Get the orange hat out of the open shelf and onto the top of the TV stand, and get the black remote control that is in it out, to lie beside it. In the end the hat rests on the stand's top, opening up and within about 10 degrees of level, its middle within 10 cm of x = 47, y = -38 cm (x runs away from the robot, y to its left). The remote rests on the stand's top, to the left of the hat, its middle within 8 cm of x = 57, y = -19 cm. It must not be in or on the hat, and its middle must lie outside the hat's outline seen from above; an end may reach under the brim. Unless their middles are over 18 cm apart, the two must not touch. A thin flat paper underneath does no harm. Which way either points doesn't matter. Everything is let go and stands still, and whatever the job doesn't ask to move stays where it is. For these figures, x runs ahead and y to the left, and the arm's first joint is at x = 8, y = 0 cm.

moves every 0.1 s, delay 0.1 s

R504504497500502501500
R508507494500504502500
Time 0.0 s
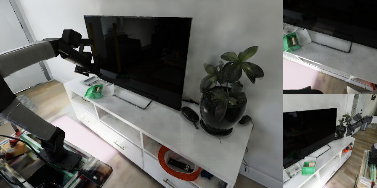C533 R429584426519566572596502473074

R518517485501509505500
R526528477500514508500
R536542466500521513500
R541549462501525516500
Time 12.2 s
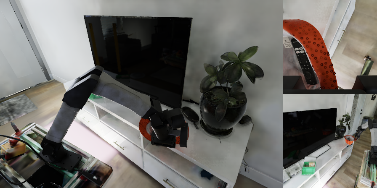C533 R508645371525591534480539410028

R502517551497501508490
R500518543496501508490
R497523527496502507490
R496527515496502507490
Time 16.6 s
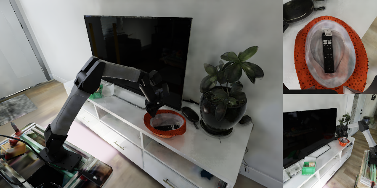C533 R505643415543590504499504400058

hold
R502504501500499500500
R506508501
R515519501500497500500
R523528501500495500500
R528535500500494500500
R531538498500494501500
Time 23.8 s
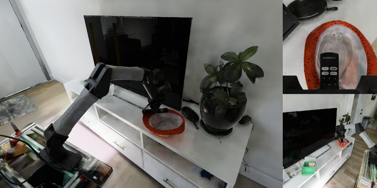C533 R505645426541591503508500400034

R447473546505506494490
R449480539503507496490
R458489529502507498490
R466495522501507499490
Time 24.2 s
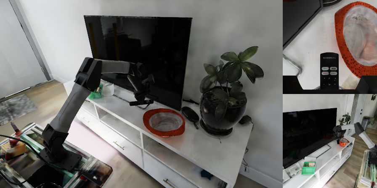C533 R486642443544590506508503400034

R481508515501506500490
R492521511501506501490
R506540505500505503490
R514555503500504504490
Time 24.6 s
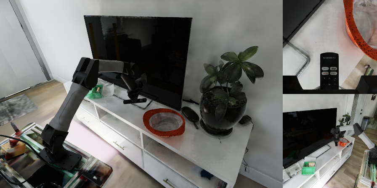C533 R477646450543590505505504400034

R516555503501502504490
R517548504503502503490
R515533507505501501490
R513523511506500499490
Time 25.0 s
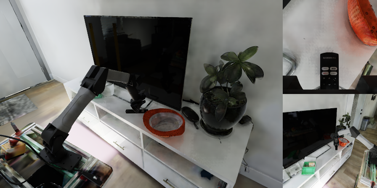C533 R479666447537593500502499400034

R510515513506499498490
R508512511505499498490
R507511508504499499490
R505510506503499499490
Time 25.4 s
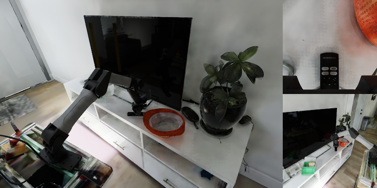C533 R480672449538593502501502400034

R504506504
R503503503
R503502502501499500530
R502502501501499501530
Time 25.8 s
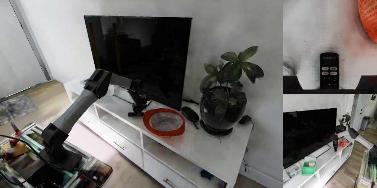C533 R481674450539592504501504400034

R502502500500499501529
R502502500500499501509
R502501500
hold
